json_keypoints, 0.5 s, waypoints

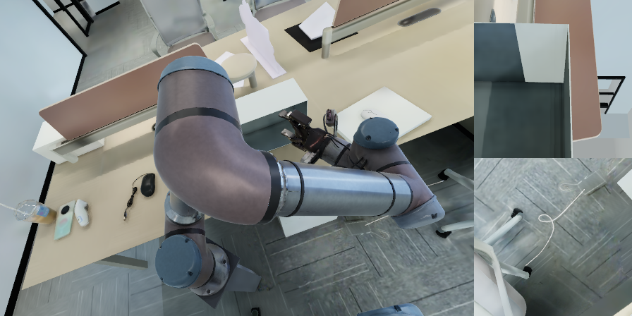R 371 -348 668, 46 0 -89, 2 100 1, 87. L 503 231 462, 28 96 0, 0 0 100, 88. Camera 88 -1 1012, 35 45 -82, 49 -84 -25
{"right": {"points": [315.7, -348.3, 774.9, 370.2, -401.5, 667.9, 371.9, -294.3, 669.1]}, "left": {"points": [469.1, 115.4, 462.3, 502.6, 230.7, 516.0, 502.8, 230.6, 408.4]}}

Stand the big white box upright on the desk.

{"left": {"points": [475.3, 135.7, 461.7, 508.9, 250.9, 499.3, 509.0, 250.8, 423.7]}}
